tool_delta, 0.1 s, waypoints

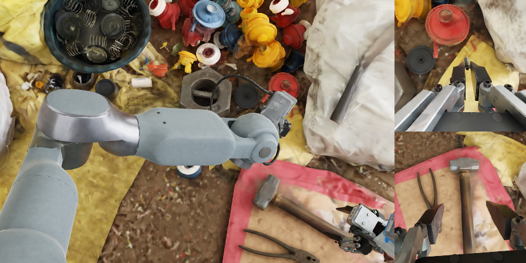R 307 1037 75, -45 85 27, 51 0 86, 59. L 209 1106 349, 33 84 43, 80 -1 -60, 8. Camera 1222, 0 96 27, 100 0 0

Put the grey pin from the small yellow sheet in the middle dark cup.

R500500500499500501501 L515500471499500500492
